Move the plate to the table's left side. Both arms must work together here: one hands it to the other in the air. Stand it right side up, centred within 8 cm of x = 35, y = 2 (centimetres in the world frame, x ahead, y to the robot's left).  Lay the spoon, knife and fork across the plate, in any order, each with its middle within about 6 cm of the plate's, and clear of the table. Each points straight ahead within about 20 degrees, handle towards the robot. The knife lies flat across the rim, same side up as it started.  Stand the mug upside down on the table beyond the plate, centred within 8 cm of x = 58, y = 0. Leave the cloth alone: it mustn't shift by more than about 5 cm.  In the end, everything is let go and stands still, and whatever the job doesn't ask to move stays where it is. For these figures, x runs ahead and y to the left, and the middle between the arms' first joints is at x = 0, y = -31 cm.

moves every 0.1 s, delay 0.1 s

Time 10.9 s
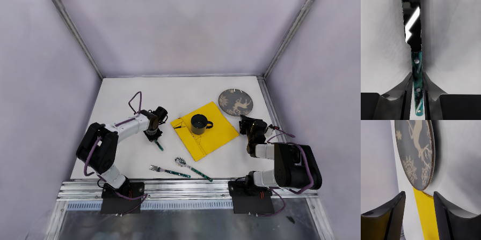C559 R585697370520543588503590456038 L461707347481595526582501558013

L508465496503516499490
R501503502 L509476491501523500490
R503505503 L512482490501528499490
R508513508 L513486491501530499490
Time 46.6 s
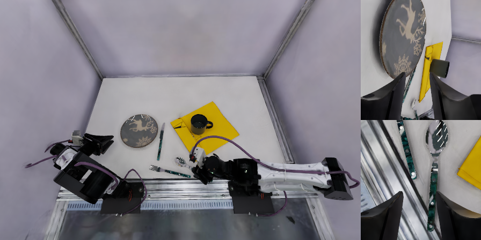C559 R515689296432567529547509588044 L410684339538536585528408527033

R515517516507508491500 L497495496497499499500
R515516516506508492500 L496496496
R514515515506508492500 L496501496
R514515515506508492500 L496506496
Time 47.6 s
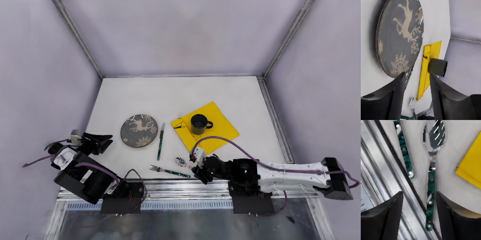C559 R515689297433568530548508588044 L410682338539536585527408527033

R514515514506507492500 L498506497
R513515514506507492500 L499504497
R513515514506507492500 L500503498
R514515514506507492500 L500502498
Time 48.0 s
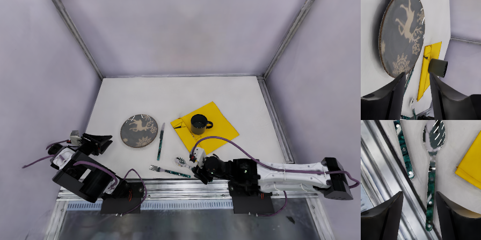C559 R515689297433568530548508588044 L409683338538537585527408528033

R514515514506507492500 L500502498
R514515514506507492500 L500502498
R514516515506507492500 L500502498
R514515515506507492500 L500502498
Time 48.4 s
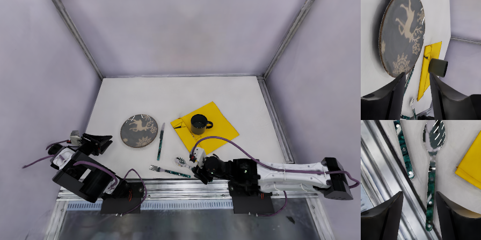C559 R515690297433568530548508588044 L409683338538537585527408528033

R514515514506507492500 L500502499
R513515514506507492500 L500502499
R513515514506507492500 L500502499
R513515514506507492500 L500502499
R500500500500500500500 L500500500500500500500
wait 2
R503504507503503498500
R504504510504505497500
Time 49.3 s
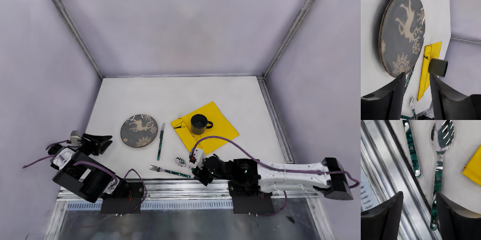C559 R515689294431568526544511589044 L409683338538537585527408528033

R504505510504505497500
R504505510504505497500
R507508514505507495500
R510510518507509493500
R512513521508510492500
R514513522509511491500
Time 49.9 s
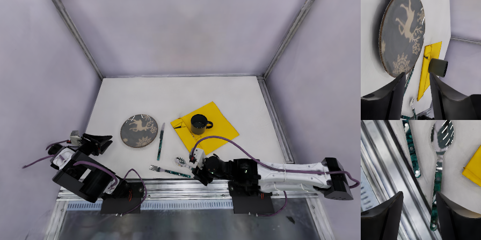C559 R514689295431568526544511589044 L409683338538537585527408528033

R515513522509511491500
R516515521508510491500
R517515520508510490500
R517516519508509490500
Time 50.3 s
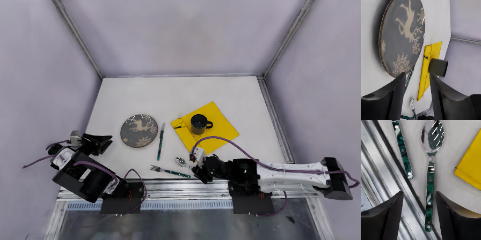C559 R515690297433568532549507587044 L409683338538537585527408528033

R517517519508510490500
R518517518507509490500
R517516516506508491500
R516515515506507491500
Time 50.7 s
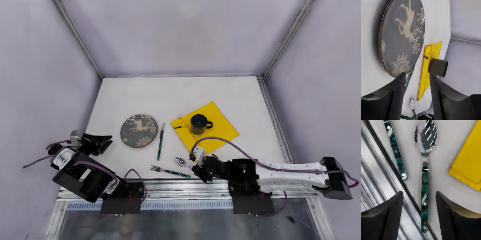C559 R516690299436568535551504586044 L409683338538537585527408528033

R516515514505507491500
R516515514505507492500
R516514513505507492500
R516514513505507492500
